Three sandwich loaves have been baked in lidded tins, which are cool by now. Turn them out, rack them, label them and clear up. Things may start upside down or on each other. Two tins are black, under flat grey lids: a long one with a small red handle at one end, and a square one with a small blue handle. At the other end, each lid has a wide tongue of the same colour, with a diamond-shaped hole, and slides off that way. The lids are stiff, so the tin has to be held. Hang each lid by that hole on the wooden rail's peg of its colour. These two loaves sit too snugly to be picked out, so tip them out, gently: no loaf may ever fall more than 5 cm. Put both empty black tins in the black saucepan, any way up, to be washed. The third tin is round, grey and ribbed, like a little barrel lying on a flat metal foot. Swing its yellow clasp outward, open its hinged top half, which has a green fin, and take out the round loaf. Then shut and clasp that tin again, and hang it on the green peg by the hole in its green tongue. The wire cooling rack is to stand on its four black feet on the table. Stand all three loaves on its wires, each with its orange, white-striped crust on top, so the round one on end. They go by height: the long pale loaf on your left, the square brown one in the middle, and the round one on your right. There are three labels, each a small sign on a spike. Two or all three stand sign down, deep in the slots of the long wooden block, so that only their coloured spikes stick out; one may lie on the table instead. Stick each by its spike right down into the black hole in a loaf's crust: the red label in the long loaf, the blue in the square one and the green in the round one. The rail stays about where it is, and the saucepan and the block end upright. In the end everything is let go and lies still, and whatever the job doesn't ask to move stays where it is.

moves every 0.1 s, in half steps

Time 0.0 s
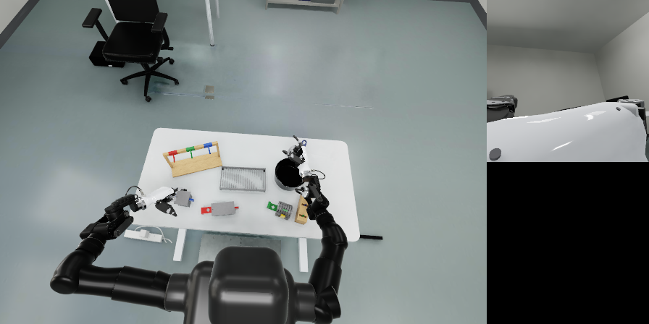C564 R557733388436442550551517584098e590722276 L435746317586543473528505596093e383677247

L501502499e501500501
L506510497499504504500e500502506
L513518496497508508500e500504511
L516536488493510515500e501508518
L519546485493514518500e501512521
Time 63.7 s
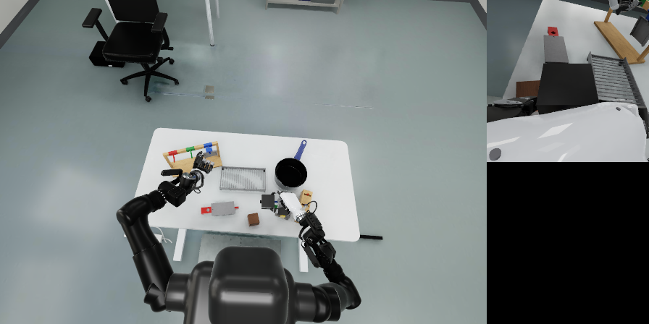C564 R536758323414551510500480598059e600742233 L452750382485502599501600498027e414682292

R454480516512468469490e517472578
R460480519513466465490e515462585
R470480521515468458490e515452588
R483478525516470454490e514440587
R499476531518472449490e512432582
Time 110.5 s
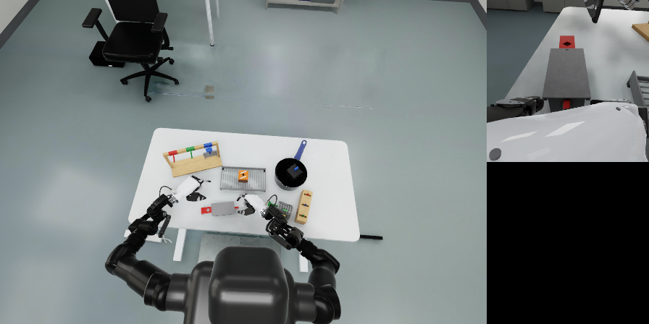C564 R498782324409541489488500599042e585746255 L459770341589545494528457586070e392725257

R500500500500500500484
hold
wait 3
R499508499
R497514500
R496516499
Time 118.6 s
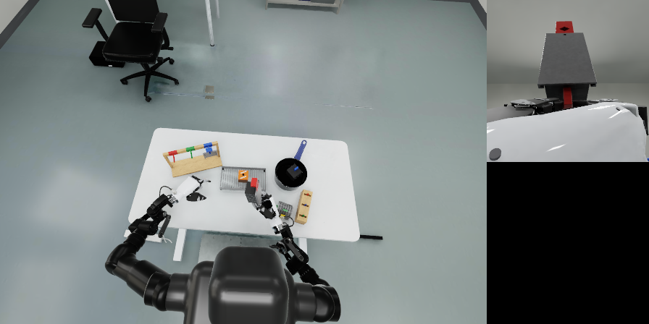C564 R518736319446417516518507598008e583754227 L459770341589545494528457586071e392725257

R503498500
R504498501
R504498501
R504498501
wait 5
L508496500499498496500e501504499
L533482496493498481500e507512499
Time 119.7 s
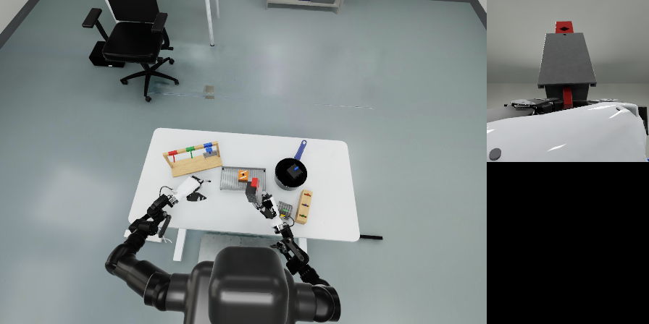C564 R518736319446417516518507598008e583754227 L459770341590544494527457586071e392725257

L565464490485496464500e514522500
L592448481476498451500e520532498
L607434472469500441500e527538496
L614422465463504436500e531542495
L611412457459508431500e535544494
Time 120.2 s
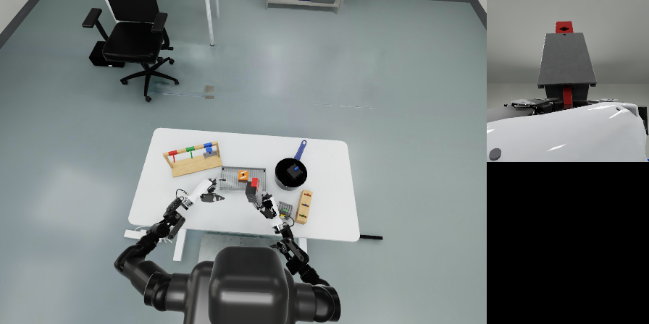C564 R518736319446417516518507598008e583754227 L484752336599492491507474596071e398733256

L603402451456512431500e538544491
L589402448457516435500e537540489
L575404448463518441500e537536489
L556414454471518450500e533530491
L537432464478516463500e526522492
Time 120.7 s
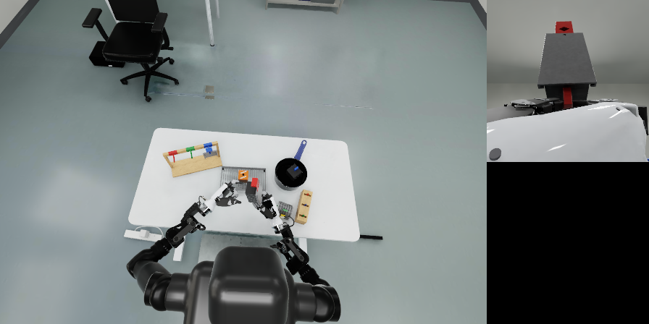C564 R518736319446417516518507598008e583754227 L502729324580441490515503599071e406741254

L522458479486510477500e517514495
L510482490496504490500e509506497
L504496496
hold
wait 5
L507494499
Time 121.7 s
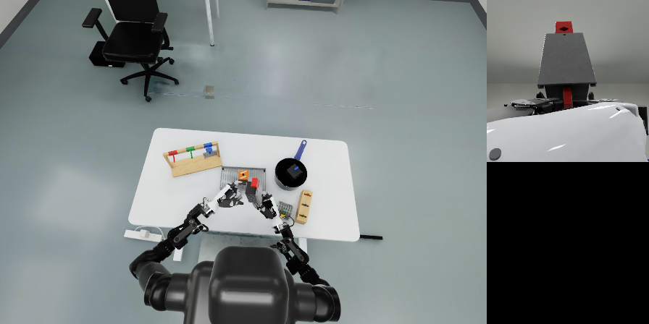C564 R518736319446417516518507598008e583754227 L504725322575435490518505598071e407743254

L517486498
L521482499501500501500
L520482498
L518484499503502500500
L517484498
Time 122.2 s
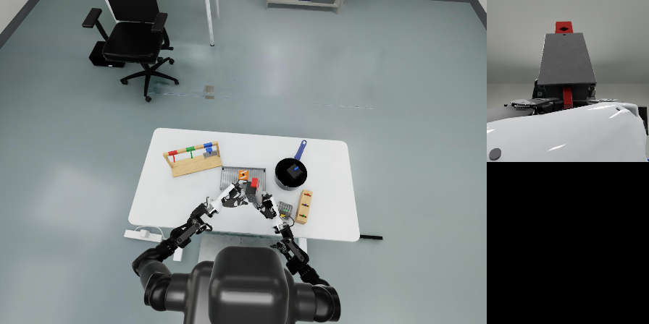C564 R518736319446417516518507598008e583754227 L509721321575435488519504598071e410744256

L514488500
L513488499
L508492500501500501460
L503496500501500501460
L500500503500500500460
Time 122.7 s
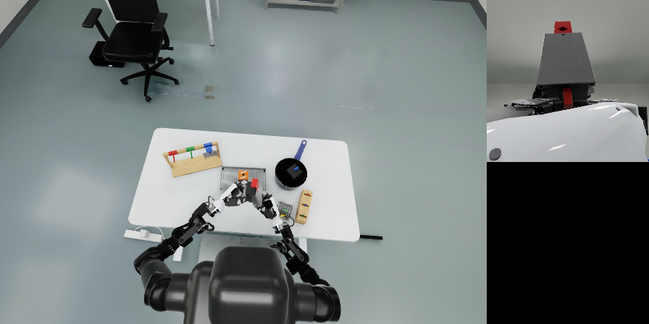C564 R518735319446417516518507598008e583754227 L511719321575435488519504598048e411744257

L500502503500500500460
L500502503500500500460
L499502501499498501460
hold
hold
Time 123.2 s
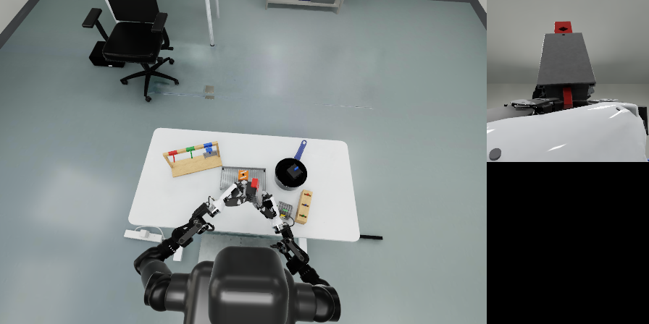C564 R518735319446417516518507598008e583754227 L511719321575435488519504598048e411744257

hold
hold
R499500499500500500526
R500500500500500500526
R500500500500500500515
R500502500500500500505
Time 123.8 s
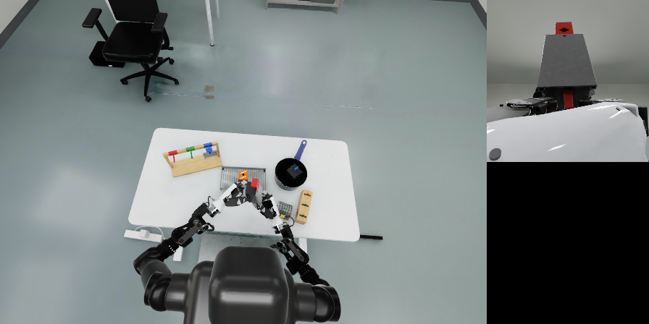C564 R518735319446417515518506598023e583754227 L511720321576436488519504598048e411744257

hold
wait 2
R507516499
R513526496
R516530496
R511518497
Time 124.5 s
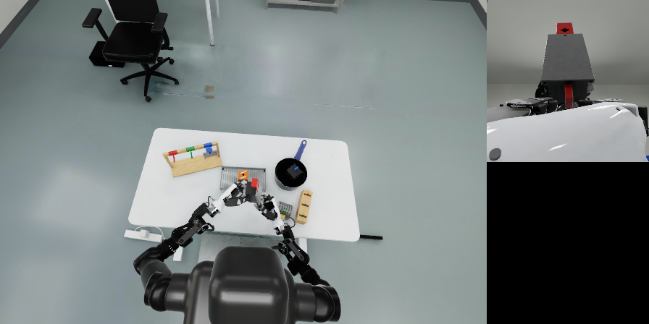C564 R520739319447417515518506598023e583754227 L511720321576436488518504598048e411744257

R510514499
R510514499e490504487
R510518499e486504486
R510516499
R510514499
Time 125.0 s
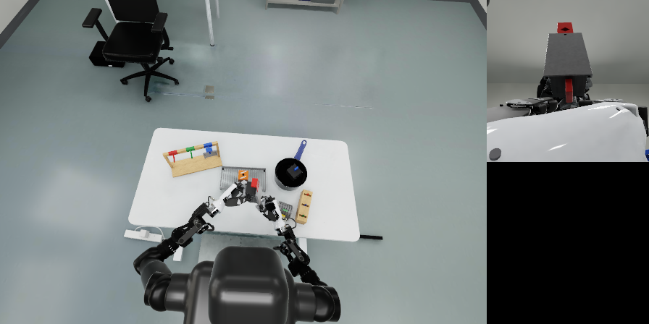C564 R522742318446417515518506598023e582754225 L511720321576436488519504598048e411744257

R510514499
R507512499
R506506500
R503504500e493502493
Re493502493
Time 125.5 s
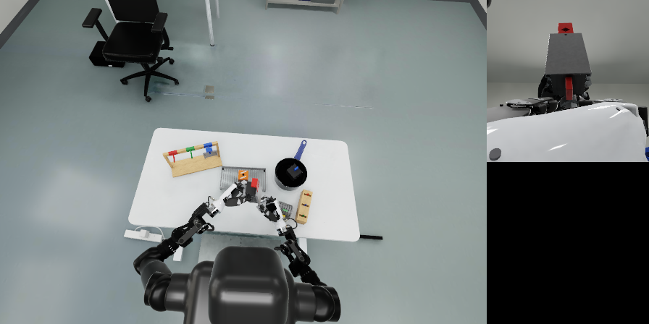C564 R523743318446417515518506598023e582754224 L511720321576436488519504598048e411744257

hold
hold
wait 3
R524508505496504493500e507496487
R578522511488510481500e523486464
R616530508482512470500e538476447
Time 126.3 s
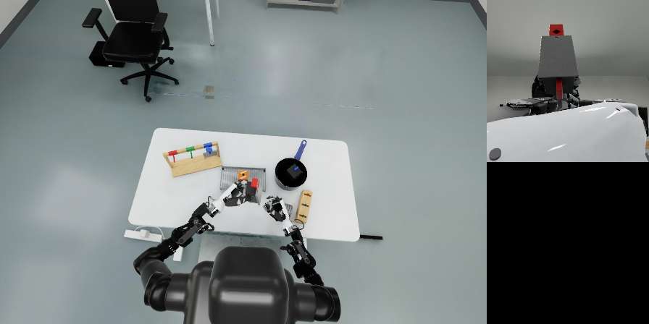C564 R533747320440423523523510597024e583753220 L511720321576436488519504598048e411744257

R598526501485508473500e533476454
R545512495493504487500e516488479
R509502497
hold
hold
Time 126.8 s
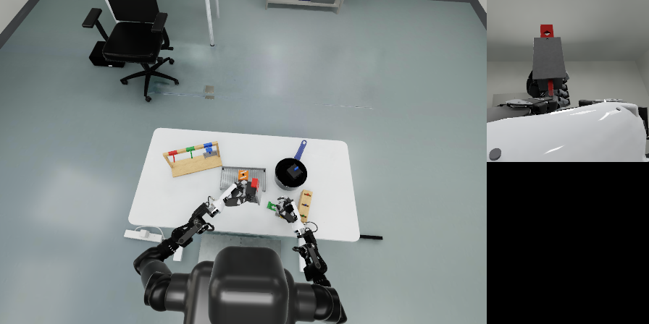C564 R543749319434430528527513595024e587750215 L511720321576436488519504598048e410744257

hold
L506504497503502503490e500498503
L513518490510506513490e496492510
L523538478518512527490e488484520
L523562472525516543490e480474525
L516586473531518556490e475466532
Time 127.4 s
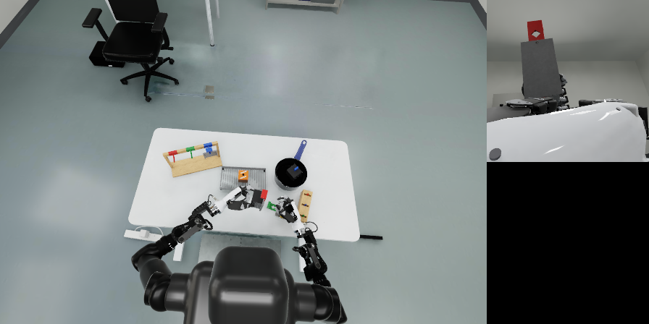C564 R542749319434430528527513595024e587750215 L515730316587458472528495596049e408740261

L503608480536520563490e472458535
L480626494538520571490e472452538
L453636512539516579490e471446536
L424636531541514580490e471442533
L396628550541512580490e473442529
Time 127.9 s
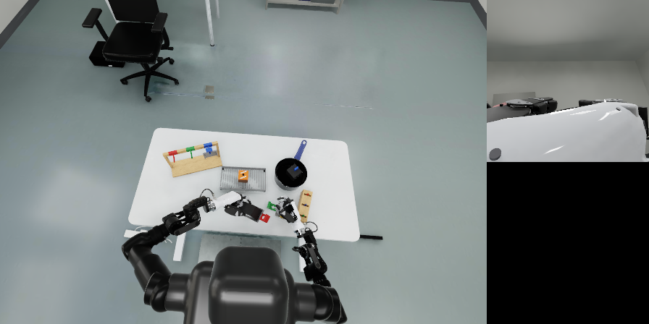C564 R542749319434430528527513595024e587750215 L506764316583532455551490586049e402728269

L376610567537506579490e475442524
L363586574534502573490e477446519
L364560575531500564490e480450514
L376540570526498553490e484458510
L401520556519498540490e489468505
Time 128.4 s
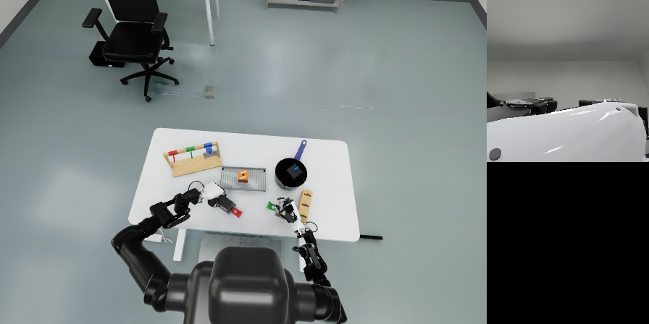C564 R542749319434430528527513595024e587750215 L477783331550580467557498582048e397717273

L437508536511498526490e493480504
L473502515505498511490e496492501
L490500504
L494502500
L494502500
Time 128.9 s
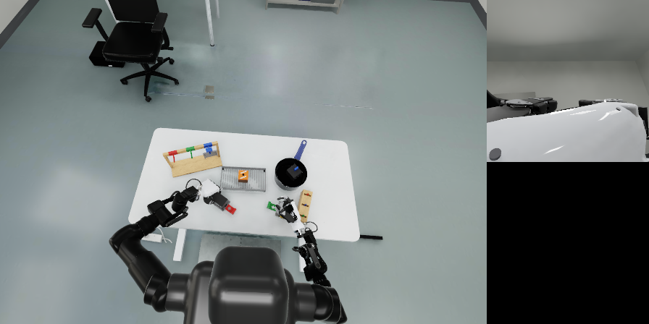C564 R542749319434430528527513595024e587750215 L469784335542586472556500583048e396715274

L496502501
L496502501
L496502501
L496502501
L496502501
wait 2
L497504500
L497508500
L500510500
L501510499
L506508497
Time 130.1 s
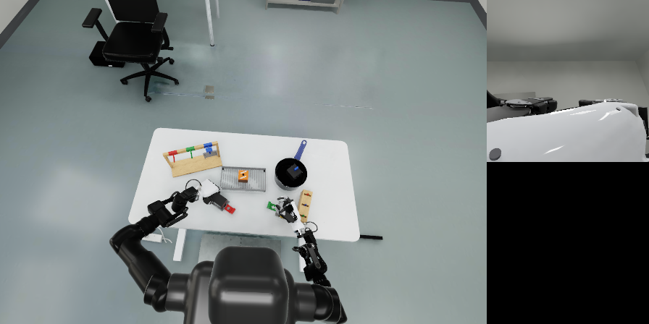C564 R542749319434430528527513595024e587750215 L468786335541587472555500583048e396715274

L506506497
L504506499
L503508497
L503510497
L504510499
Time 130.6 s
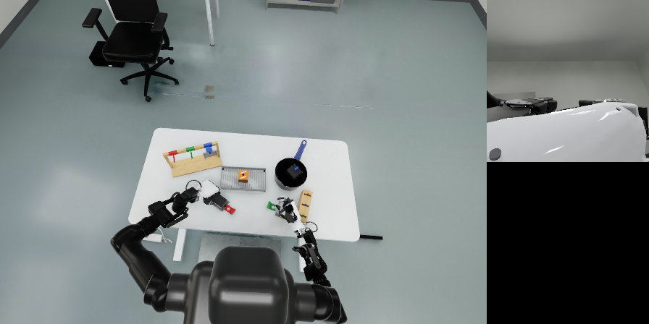C564 R542749319434430528527513595024e587750215 L468788335541587472555500583048e397716274

L504510499
L506508497
L504504496
L503504494
L501504496
L501504496
L501504496
L501504496
L501504496
L501504496
R492500500501496499500e500502506 L501504496
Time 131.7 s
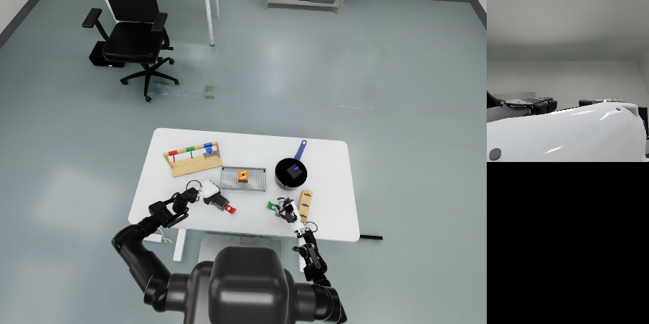C564 R542749319434430527526513596024e587751216 L468788336542587473556500583048e397717274

R463502502504488493500e500504520 L501504496
R425504503507478487500e501508541 L501504496
R391502499512468480500e497508561 L501504496
R367504495518458472500e496508579 L501504496
R353510486522450465500e494502595 L501504496
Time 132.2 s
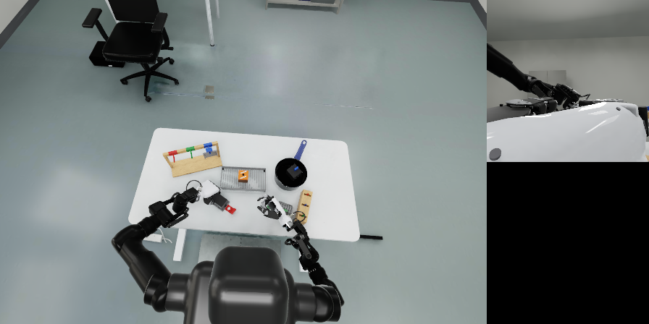C564 R517752318417444500500500600024e587751229 L468788336541587473556500583048e397717274

R348520474525446457500e491494606 L501504496
R356534466531446448500e488484612 L501504496
R375548462537446443500e485474614 L501504496
R403564466541446439500e481462613 L501504496
R434574477544450433500e478452610 L501504496
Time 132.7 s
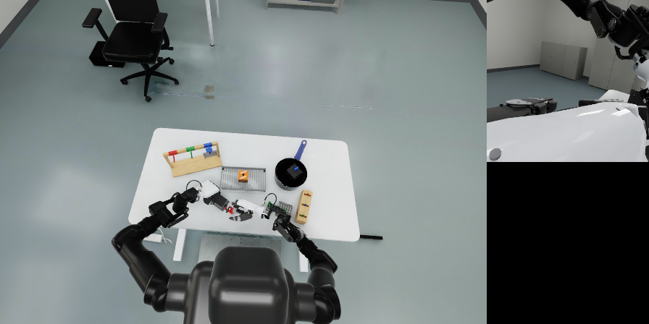C564 R485767308415500447448486584024e583746256 L468788336541587473556500583048e397717274

R465578498548456432500e477444600 L501504496
R493574518548462434500e476438590 L501504496
R515564536546468439500e474436577 L501504496
R529550550544474444500e478440563 L501504496
R533534554536482454500e479448548 L501504496
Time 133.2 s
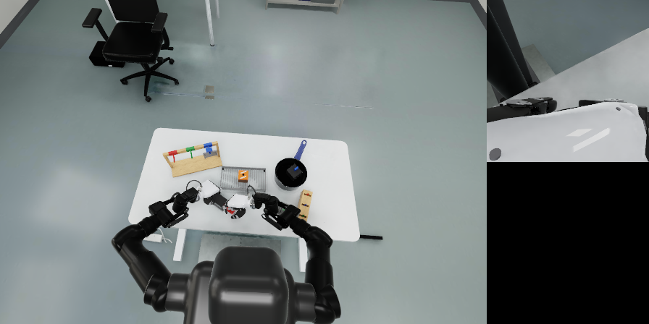C564 R487785314452564440420496560024e578732276 L468788336541587473556500583048e397717274

R529518547528488468500e485460534 L501504496
R518506530516492482500e491476520 L501504496
R507500513506498492500e496490507 L501504496
L501504496
R497500497 L501504496
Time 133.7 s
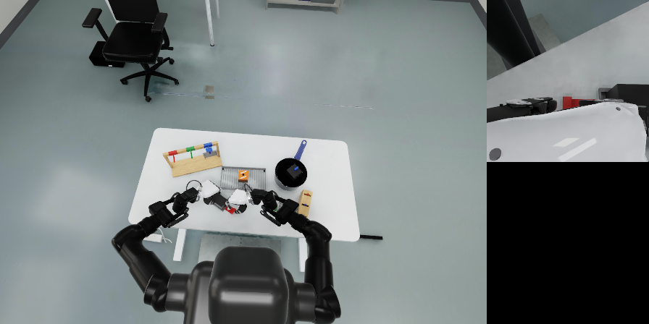C564 R491787320463575445417500556024e576727280 L468788336541587473556500583048e397717274

L501504496
L501504496
L501504496
L501504496
L501504496
L501504496
L501504496
R501516499500502500506 L501504496
R504526499499504501506 L501504496
R504526499 L501504496
R504520501 L501504496
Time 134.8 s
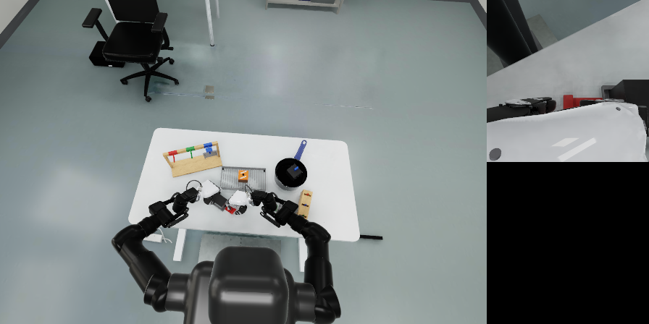C564 R491790319462574445418500557026e575728279 L468788336541587473556500583048e397717274

R503518503 L501504496
R503518503 L501504496
R501516501 L501504496
R501516501 L501504496
R503516503 L501504496
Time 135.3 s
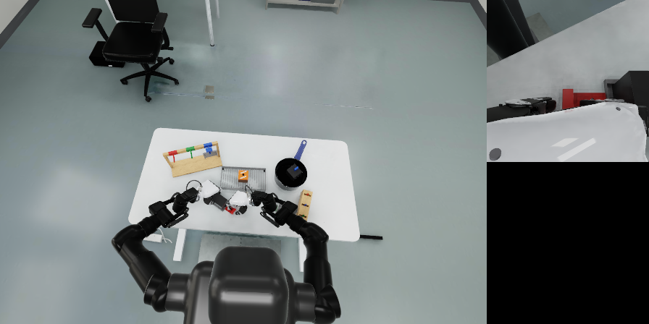C564 R491794320461574445418500557026e574729279 L468788336541587473556500583048e397717274

R503514503 L501504496
R503508500500500500471 L501504496
R501504499500500500471 L501504496
R500502500500500500493 L501504496
R500502500500500500493 L501504496
R500500500500500500493 L501504496
L501504496
L501504496
L501504496
L501504496
L501504496
L501504496
L501504496
L501504496
R501498499 L501504496
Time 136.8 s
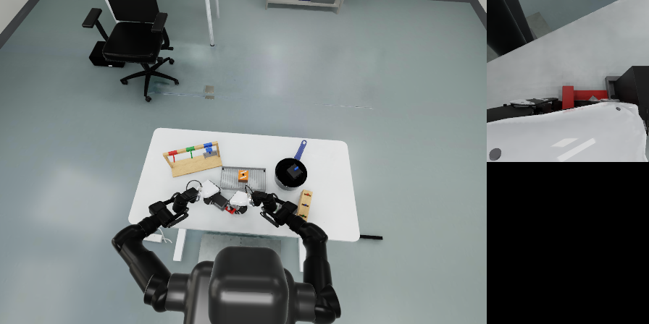C564 R492796320461574445418500558012e573730279 L468788336542587473556500583048e397717274

R501494499 L501504496
R506494494 L501504496
R510494493 L499504496
R514496489 L497504497
R519498488 L494504500
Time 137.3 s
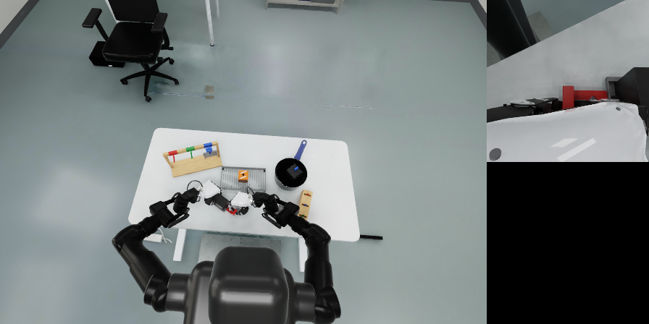C564 R493795319462575446418500557012e577730278 L470788335542586471557499582048e398717274

R532500478 L490506501
R546502470 L486506505
R554502464 L487506504
R559502460 L489504503
R562504460 L490504501
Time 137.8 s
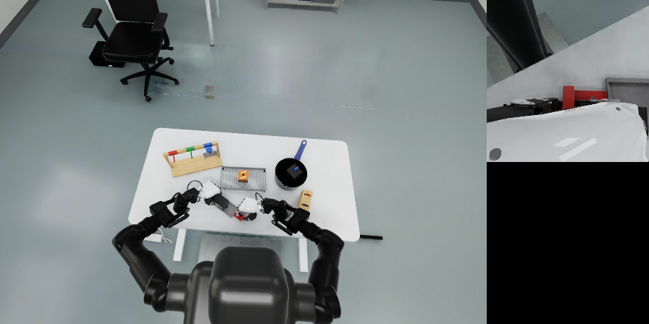C564 R504794311461574446418499557012e589729272 L470788335542586472556500583049e398717274

R562504460 L490504501
R557502464 L491502503
R549502470 L493502501
R539502477 L493502501
R523474486 L493502501
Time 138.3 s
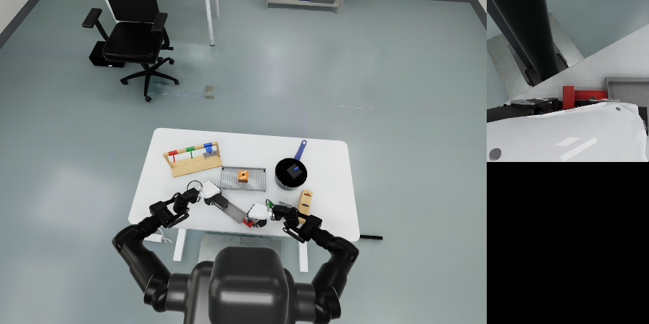C564 R515793303461574445418500557012e599727265 L470789335542586472556500583049e398717274

R509444495 L493502501
R501454507 L493502501
R501484507 L496502501
hold
hold
hold
